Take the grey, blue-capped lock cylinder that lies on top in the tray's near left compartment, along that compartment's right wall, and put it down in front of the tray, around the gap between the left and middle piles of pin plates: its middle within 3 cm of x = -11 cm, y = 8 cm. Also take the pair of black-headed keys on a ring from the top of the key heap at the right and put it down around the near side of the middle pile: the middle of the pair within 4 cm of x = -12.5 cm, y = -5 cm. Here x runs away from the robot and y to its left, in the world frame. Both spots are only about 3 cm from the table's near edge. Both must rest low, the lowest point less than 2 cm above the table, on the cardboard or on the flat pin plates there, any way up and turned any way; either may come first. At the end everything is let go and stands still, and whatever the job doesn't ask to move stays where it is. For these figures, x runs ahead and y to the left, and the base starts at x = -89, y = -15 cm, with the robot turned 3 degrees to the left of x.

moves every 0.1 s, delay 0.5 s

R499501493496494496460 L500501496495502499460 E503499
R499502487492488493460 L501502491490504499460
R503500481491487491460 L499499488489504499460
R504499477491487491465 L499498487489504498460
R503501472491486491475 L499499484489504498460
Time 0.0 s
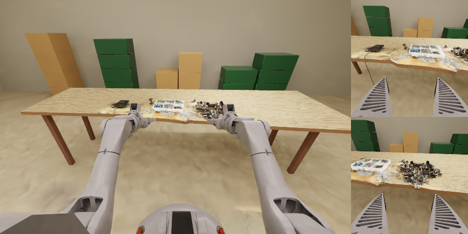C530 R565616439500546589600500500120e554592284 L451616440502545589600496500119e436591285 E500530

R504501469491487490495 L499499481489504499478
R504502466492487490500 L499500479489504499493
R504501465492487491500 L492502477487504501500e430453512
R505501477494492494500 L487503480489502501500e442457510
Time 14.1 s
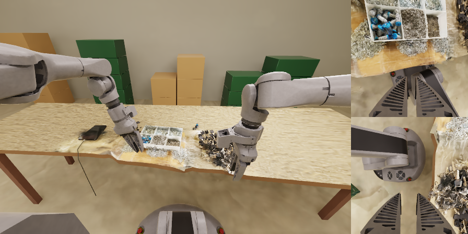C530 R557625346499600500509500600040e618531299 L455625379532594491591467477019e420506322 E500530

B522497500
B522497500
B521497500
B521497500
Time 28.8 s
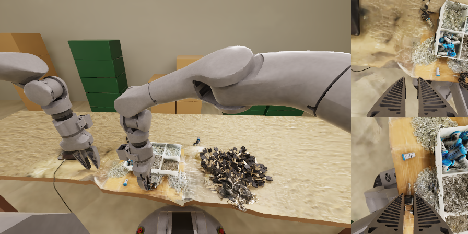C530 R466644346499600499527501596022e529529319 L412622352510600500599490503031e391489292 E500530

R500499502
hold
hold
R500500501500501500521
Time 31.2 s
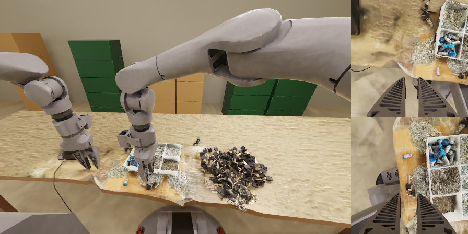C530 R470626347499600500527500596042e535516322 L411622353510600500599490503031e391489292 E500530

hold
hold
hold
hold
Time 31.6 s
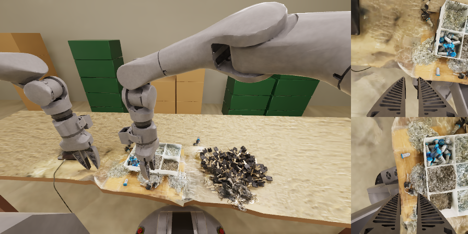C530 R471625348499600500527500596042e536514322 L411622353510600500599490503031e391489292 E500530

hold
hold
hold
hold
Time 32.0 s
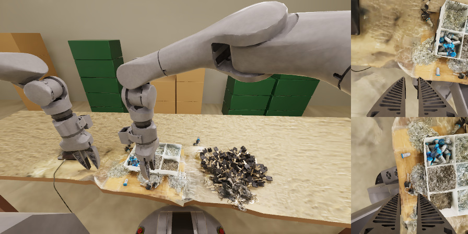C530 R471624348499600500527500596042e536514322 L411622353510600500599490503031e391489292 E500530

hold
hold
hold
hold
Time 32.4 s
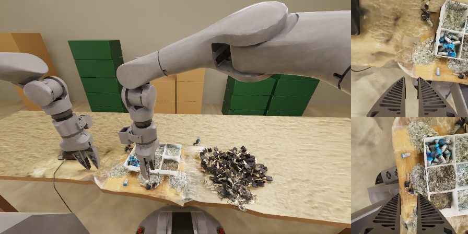C530 R471624348499600500527500596042e536514322 L411622353510600500599490503031e391489292 E500530

hold
hold
hold
hold
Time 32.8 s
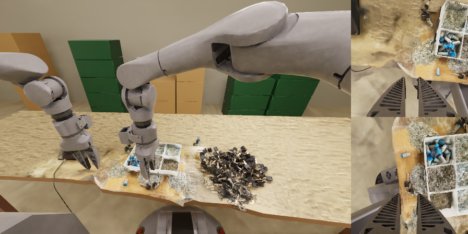C530 R471624348499600500527500596042e536514322 L411622353510600500599490503031e391489292 E500530

done
